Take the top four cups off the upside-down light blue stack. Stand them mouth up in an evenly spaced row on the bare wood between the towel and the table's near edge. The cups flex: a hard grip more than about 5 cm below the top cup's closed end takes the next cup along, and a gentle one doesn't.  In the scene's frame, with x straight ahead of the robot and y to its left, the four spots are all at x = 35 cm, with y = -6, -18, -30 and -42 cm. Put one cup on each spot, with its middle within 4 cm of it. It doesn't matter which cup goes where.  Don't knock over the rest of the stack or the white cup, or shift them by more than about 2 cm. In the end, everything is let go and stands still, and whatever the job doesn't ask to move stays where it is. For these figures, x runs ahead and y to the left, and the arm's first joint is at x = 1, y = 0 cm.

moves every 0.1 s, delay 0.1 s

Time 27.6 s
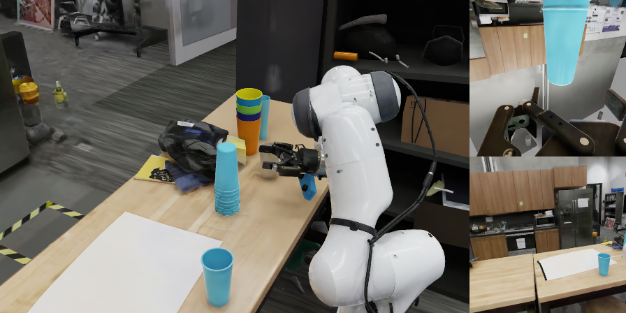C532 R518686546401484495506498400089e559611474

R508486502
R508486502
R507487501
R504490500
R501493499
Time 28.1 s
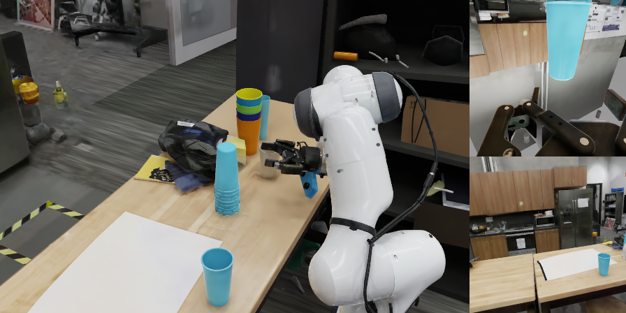C532 R520684547402483495505500400089e560611475

R499495498
R498497498
R499498498
R499500498
R500501498
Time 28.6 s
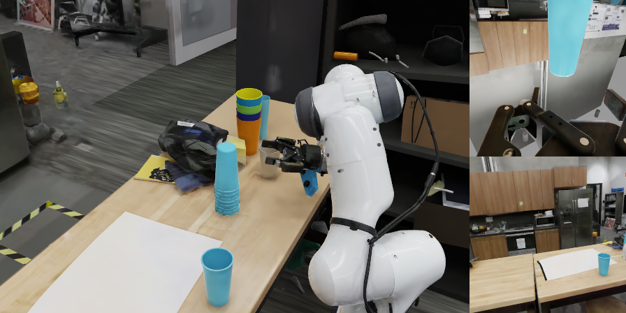C532 R520683547402482494506501400089e560611474

R500501498
R500501498
R500501498
R500501498
hold
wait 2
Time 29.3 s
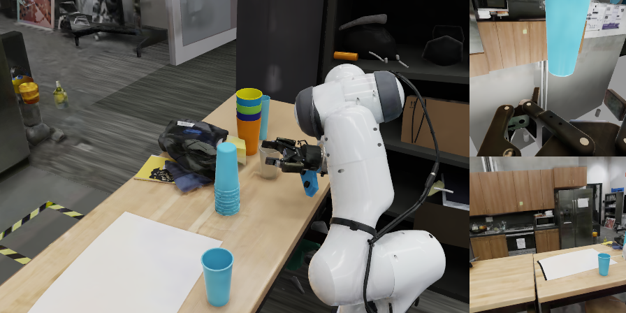C532 R520683546402482494506500400089e560610474

hold
hold
R500502501
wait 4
R496507501
R492514502
R479515501
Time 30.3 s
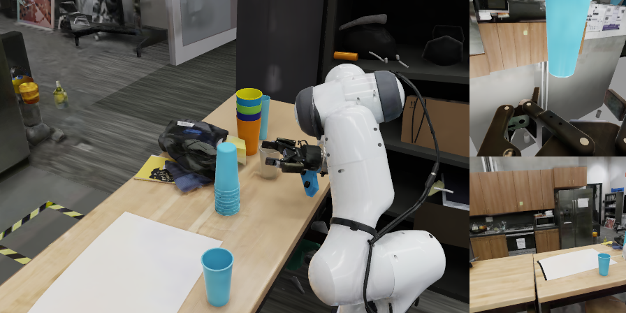C532 R520684547402483495505500400089e559610474

R468515501
R460512501
R455508501
R456505501
R461503502502502502500
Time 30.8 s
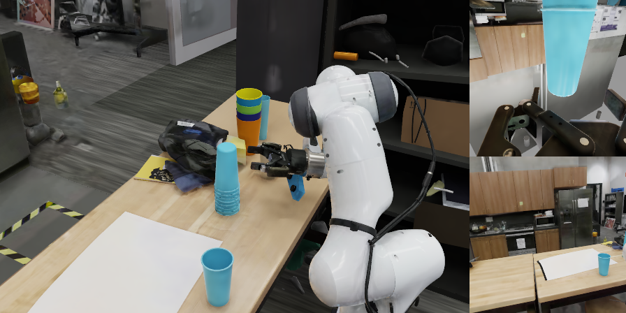C532 R506687546402484493508498400089e556611474

R469501502502502502500
R481500503502503501500
R486499503502503501500
R488498504502503501500
R487498503502503502500
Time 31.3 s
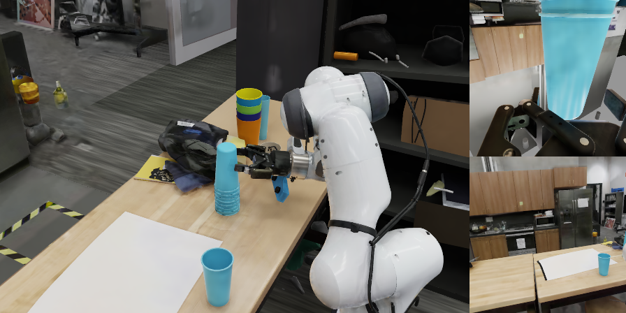C532 R498687545402484492509498400089e553610473

R486499503502503502500
R486500503502503501500
R487501503502503501500
R487500503502503501500
R489500503501503502500
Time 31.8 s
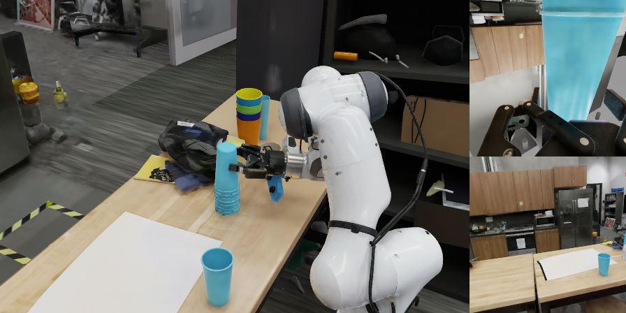C532 R493687545402484492508499400089e552610472

R492500503501503502500
R495500503501503501500
R497500503502503501500
R498499504502503501500
R498500502
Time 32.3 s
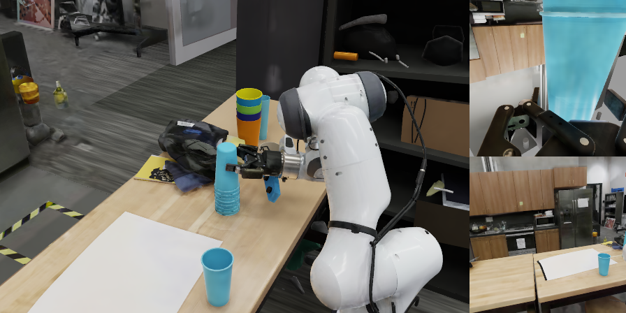C532 R492687545402483493507499400089e551610472

R498501501
hold
hold
hold
hold
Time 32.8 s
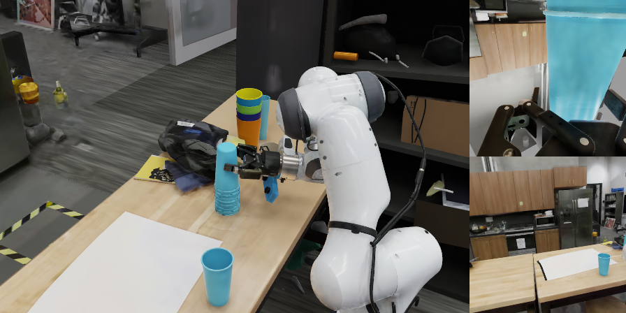C532 R491687546402483495505500400089e550610472

hold
hold
R500500500500500500460
R500499500500499500460
R500499500500500500460
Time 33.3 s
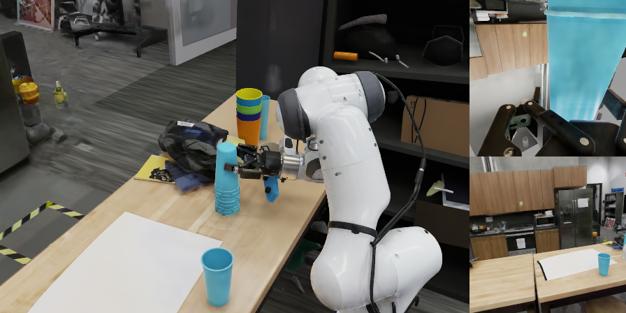C532 R491687546402483495505500400076e550610472

R500499500500500500465
R500498500500500500474
R500498500500500500484
R501486499500500500488
R501475498499500500488
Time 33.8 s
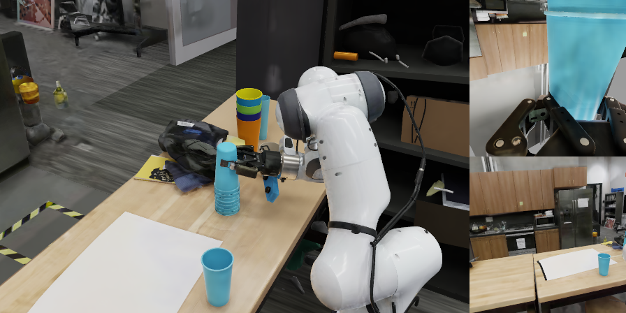C532 R491687546402483495505501400052e551608470

R501462498499500500488
R501453497
R501450497
R501449496
R501451495497499499490
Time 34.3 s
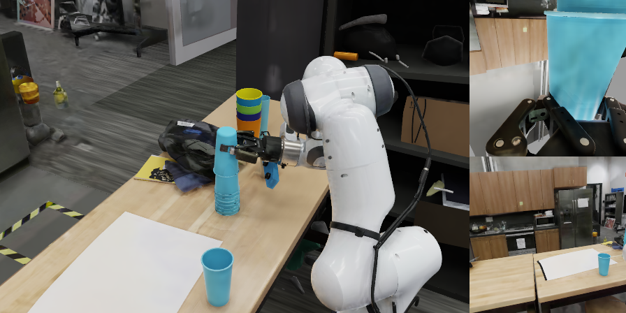C532 R491671547402481495505503400052e553602464

R501453494497499498490
R501454494497498498490
R501455494497498498490
R501469494497498498490
R501485494497499497490
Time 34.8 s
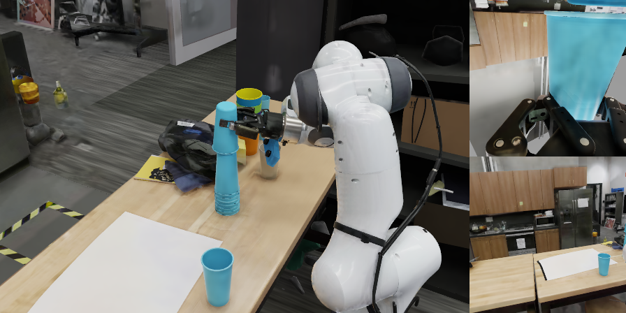C532 R492652547402480495504503400052e556595456

R501498495497499497490
R500504495497498497490
R500506496497498498490
R500505497498498498490
R500503498498498498490
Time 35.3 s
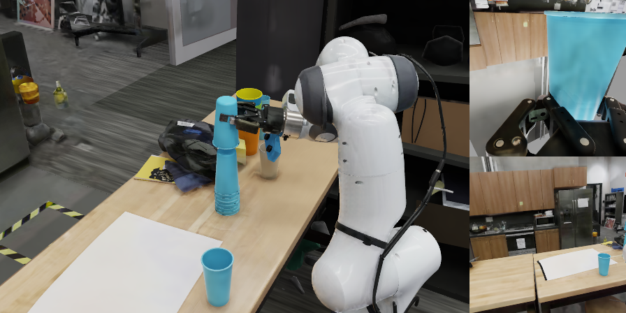C532 R492651545402481495505501400052e557593453

hold
hold
hold
R500499502
R500499502
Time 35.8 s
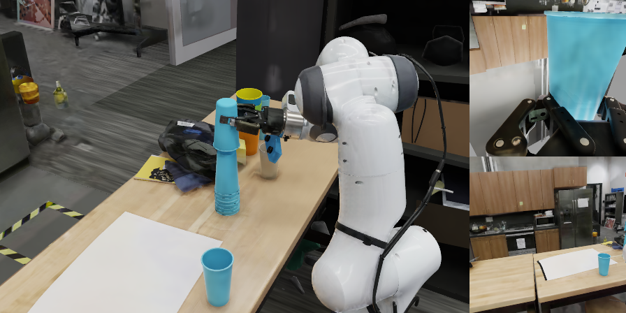C532 R492652545402482494506499400052e557593453

R500499502
R500499502
hold
hold
hold
hold
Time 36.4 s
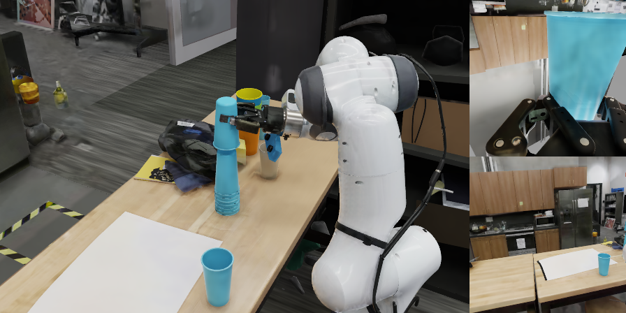C532 R492651545402483494506500400052e557592453

hold
R500497497495500500490
R501493494490500499490
R502493485483501498490
R503493476478501498490
R503496467474502498490
R503499462473502498490
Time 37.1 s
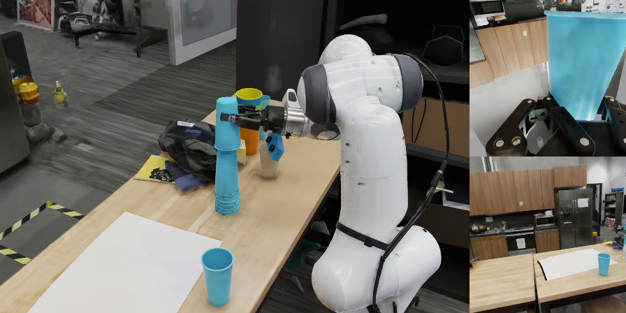C532 R492651543401485497506479402052e559590449

R503503460472502498490
R503505460471502499490
R503507461471502499490
R503509461471502499490
R503511462471502498490
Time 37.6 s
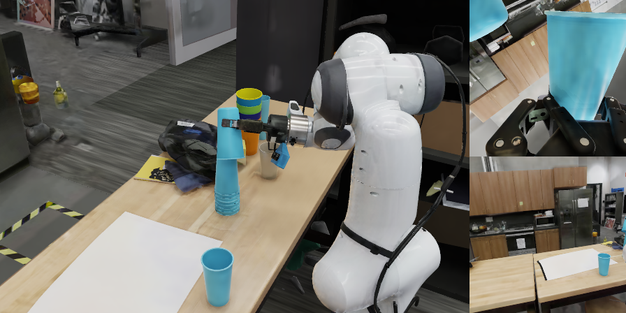C532 R494654532401489503504446416052e563585438

R503511462471502498490
R502512463471501498490
R502512463471501499490
R501513464472501499490
R501515465472501498490
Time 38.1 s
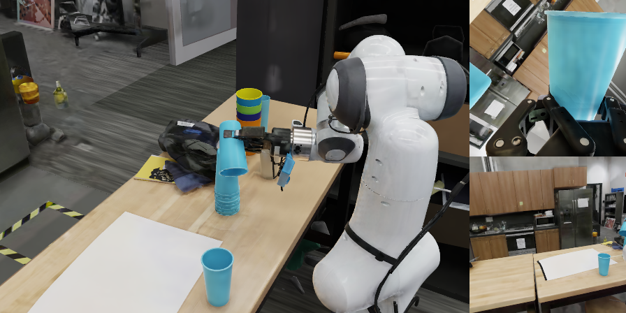C532 R495660523400495507500419441052e568583430

R501516465471501498490
R501516466471501498490
R500516466471501498490
R500517467471501498490
R499518467471501498490
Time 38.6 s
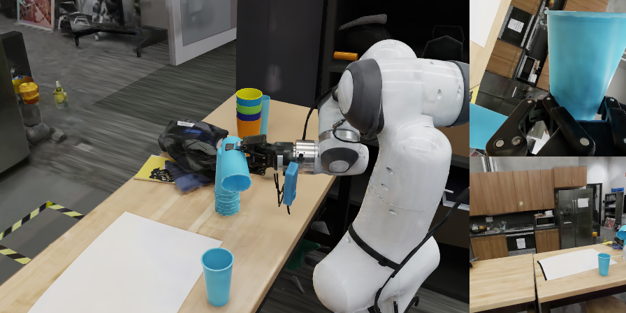C532 R496667514400502509496403474052e571582424

R499519468471501498490
R499520469471501498490
R499520469471500498490
R499521470471500498490
R499522471471500498490
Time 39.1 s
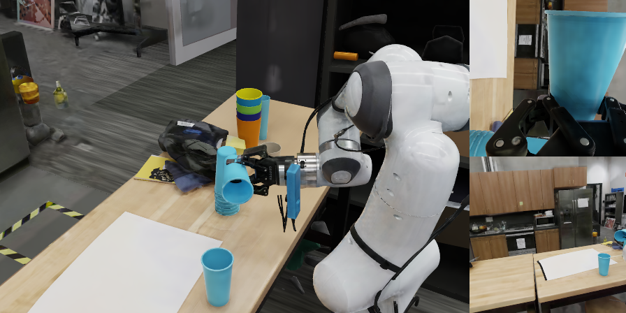C532 R497675506401509508492401510052e572581420

R499523472471500498490
R499523473471500498490
R498524474471501498490
R498526475471501497490
R498528476470500497490
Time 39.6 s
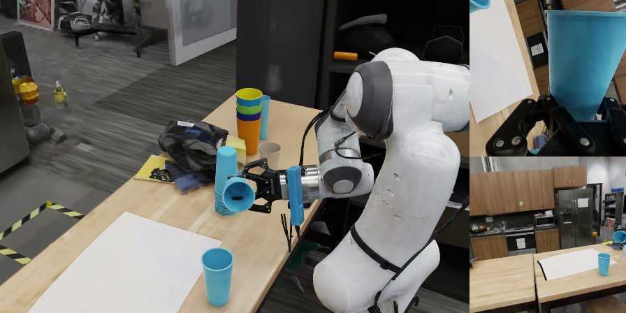C532 R498683499401514505490411544052e572581421

R498530477470500497490
R498532478470500497490
R498534479470500497490
R498534480469499497490
R498534481469499498490
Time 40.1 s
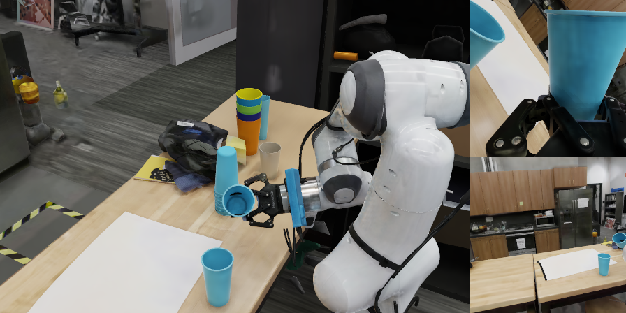C532 R499693493402519500487433573052e570582425

R497533482469499498490
R497532484469499499490
R496531486469499500490
R496531487469499500490
R496532489469499500490
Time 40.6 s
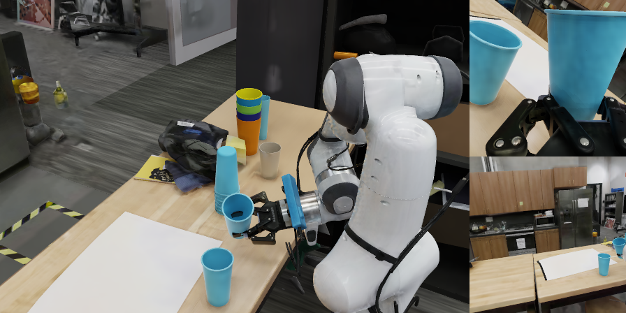C532 R500704488403523494486464592052e564584434

R496532489468499500490
R495533490472499500490
R495533491476498501490
R495528492482498501490
R495524494488498502490
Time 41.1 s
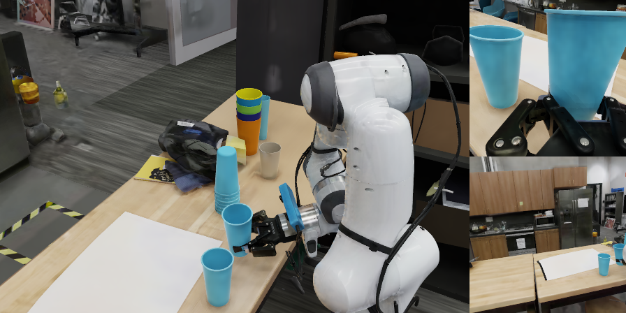C532 R500716485403523488486493599052e558589446

R495520496492499503490
R495516496495500503490
R494513497496500504490
R494510498497501504490
R494509499498501504490
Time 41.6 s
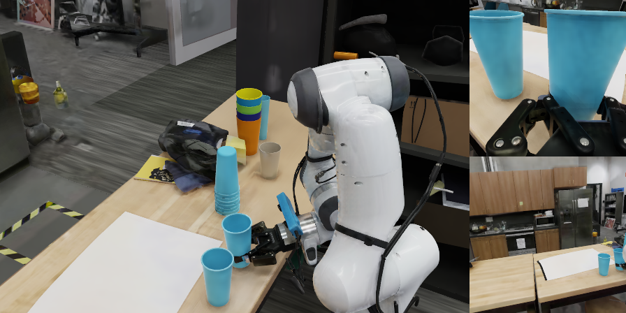C532 R500722484404524485484499599052e553594454

R494509499499501504490
R494509499500502505490
R494506499500502505490
R495504499500502505490
R496504499500502504490
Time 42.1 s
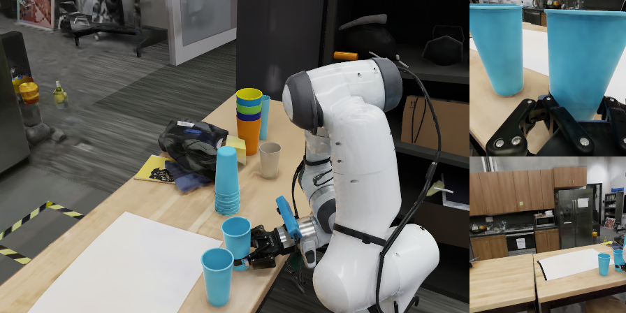C532 R500724484404523484483500599052e552596456

R496504499500502503490
R497504499500502503490
R497504499500502503490
R497504499500502503490
R498504499
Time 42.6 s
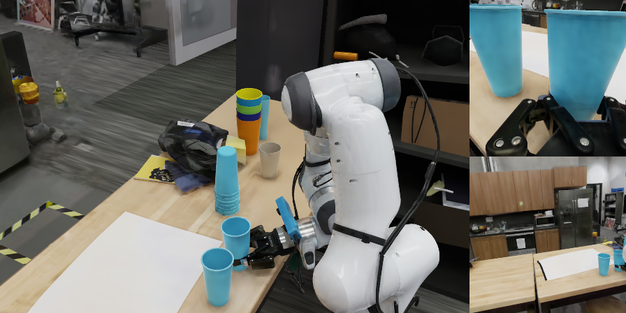C532 R499724484403521485484499599052e551597457

R499504499
R500504499
R500504499
R500504499
R500502499500500500537
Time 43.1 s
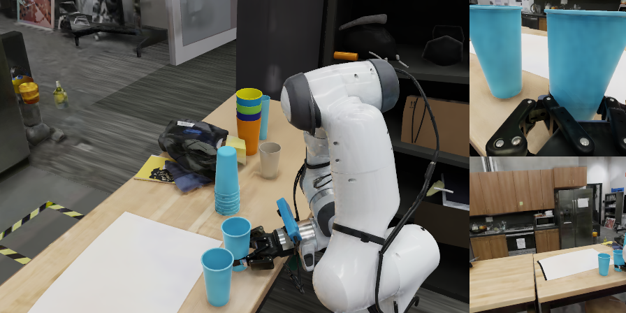C532 R499724484403520486485499599052e551597458

R500500499500500500537
R507495501500500500536
R513488503500500500526
R524478507500500500517
R533469508500500500508
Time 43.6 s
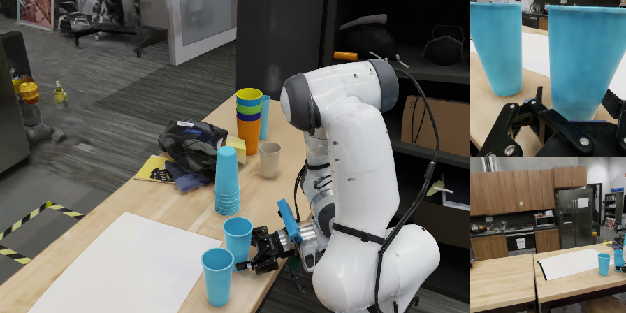C532 R501725484403520486485499599089e553597458

R537460511
R536452513
R531452512505500502500
R525455510511499503500
R520459508518499503500
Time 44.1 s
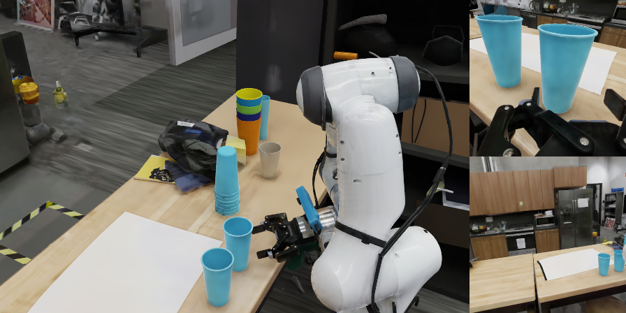C532 R514716490403522488486494599089e559593453

R517463506523498504500
R516466504526498504500
R517468503527499504500
R517468503527499504500
R516468503528499504500
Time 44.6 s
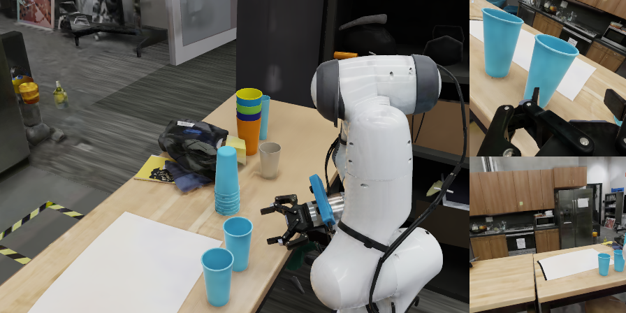C532 R520708496403521493485463592089e565589447

R515467503528499504500
R514467504528499504500
R513467504528499504500
R513467504528499504500
R513467505528499505500
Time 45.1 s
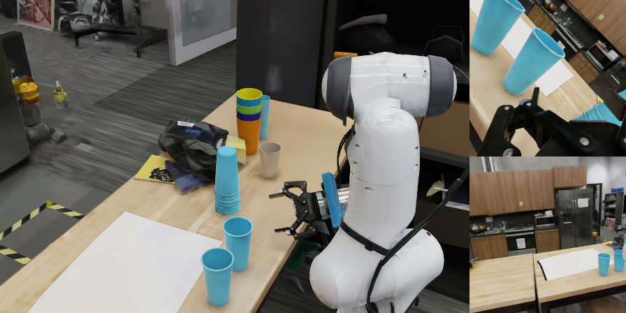C532 R524702501402520500486433573089e568587442

R512467506528498505500
R512467508529498505500
R511468511529498504500
R510468512529498504500
R510469513528499505500
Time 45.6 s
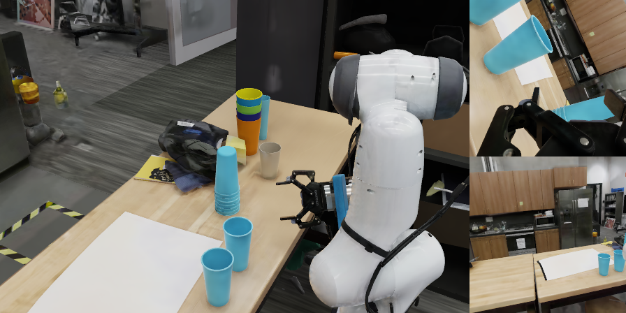C532 R528695506401516505488411545089e570586440

R509469515528499505500
R509469516528500505500
R508471518529500505500
R507472519529500505500
R507474520528499505500
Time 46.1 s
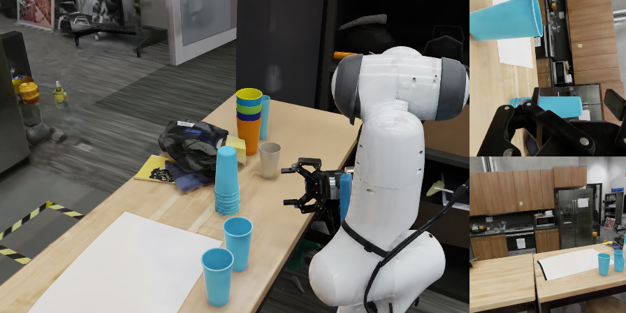C532 R531687513401510508491401511089e571586440

R507476520528499505500
R506479521528499505500
R505481522528499505500
R504482523528499505500
R503483524528499504500
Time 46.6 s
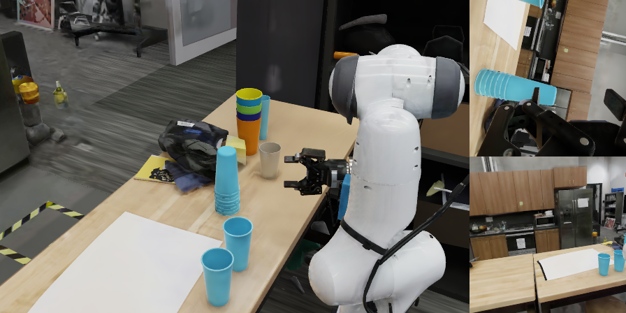C532 R532681521400502510495403476089e570588444

R501484524528499504500
R500484524529498504500
R498486525529498505500
R497487525529498505500
R496490526528498504500
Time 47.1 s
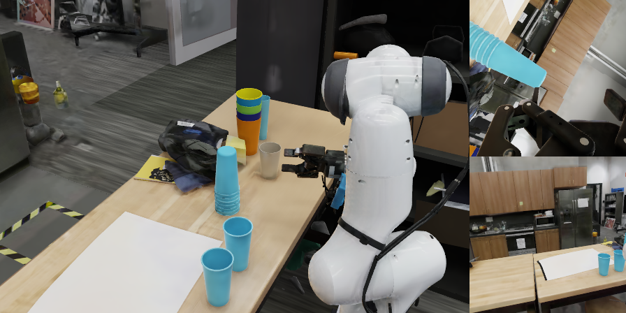C532 R531677530400495509499418443089e568591452

R495492525528498504500
R494494525529498504500
R493496524529498504500
R492499523529499504500
R491501522529498505500
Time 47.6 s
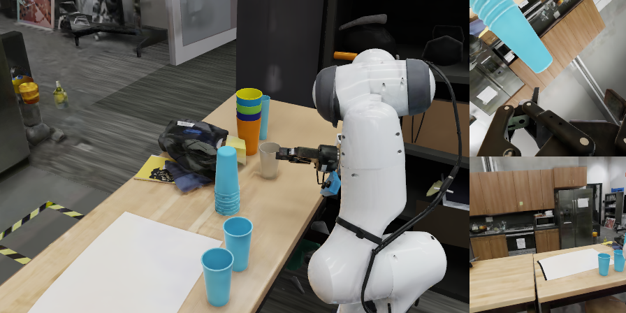C532 R528678538401490505501442418089e566598461

R490503520529498505500
R490504519529498505500
R490505516528498504500
R492504514525498504500
R494501511521499503500
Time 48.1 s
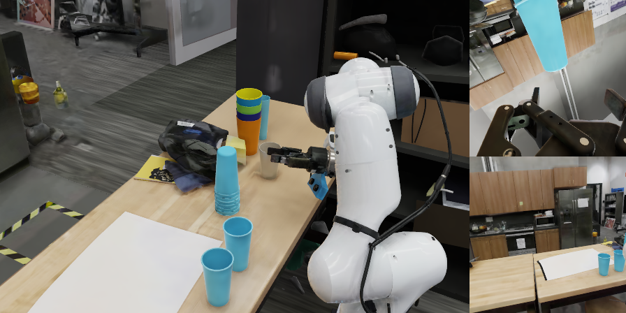C532 R523684544401486500504473404089e564605470

R498496508515499503500
R499494507513499503500
R499492506512499503500
R499493506513499503500
R498494505513499503500
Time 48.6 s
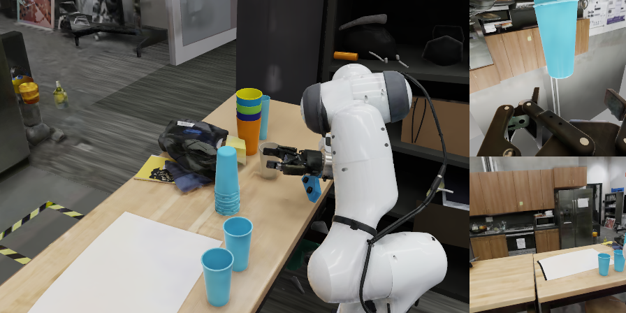C532 R521687546401485497505488401089e563610474

R498495505513499503500
R499493505510499503500
R500491504507499502500
R502489503504499502500
R503487502503499502500
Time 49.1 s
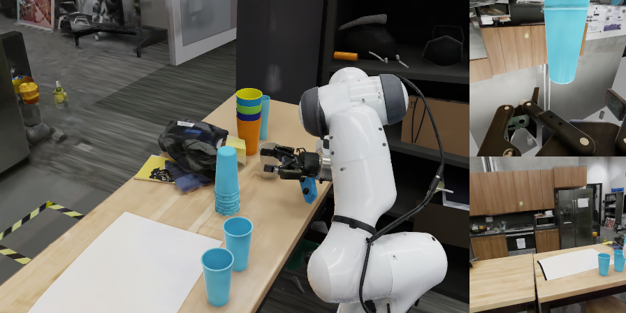C532 R519689547401484495505497400089e563612476

R503486502503499502500
R503486502503499502500
R502488502
R501492501
R500495499
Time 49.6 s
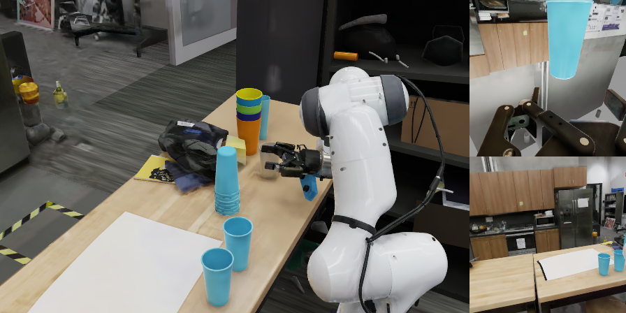C532 R520687548402482494506500400089e563612476

R499497498
R499498498
R499498498
R499498498
R500498498
R500499498
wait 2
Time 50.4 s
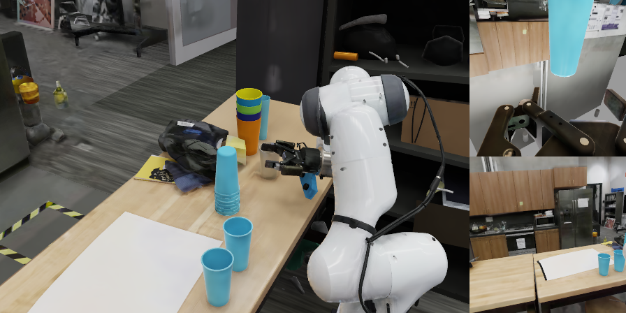C532 R520686548402482494506501400089e563612476

R500501498
hold
hold
hold
hold
hold
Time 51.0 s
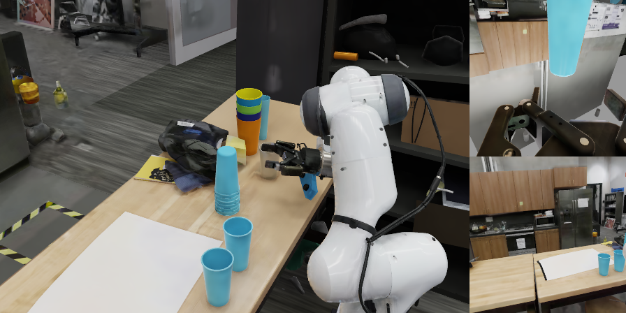C532 R520686547402482494506500400089e563612476

hold
R493505500
R486509499
R475513499
R466517499
R459515500
R455512502
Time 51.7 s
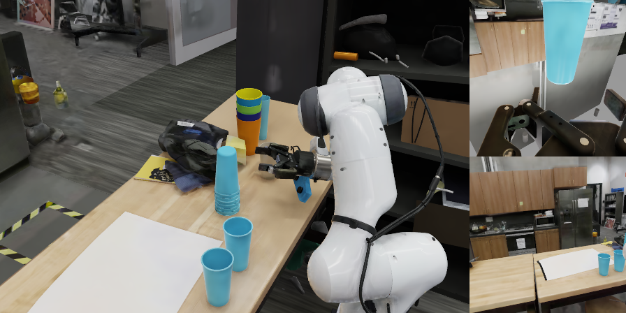C532 R512688545402482492508500400089e561612475

R457508503
R463506504
R470504505500503499500
R481502505500503499500
R485501506500504499500
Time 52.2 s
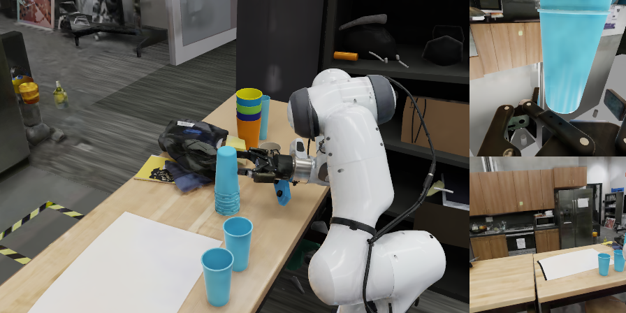C532 R499690544402482491509500400089e556612475

R487501506500504499500
R487501506500504499500
R486502505500503499500
R486502505
R486502505
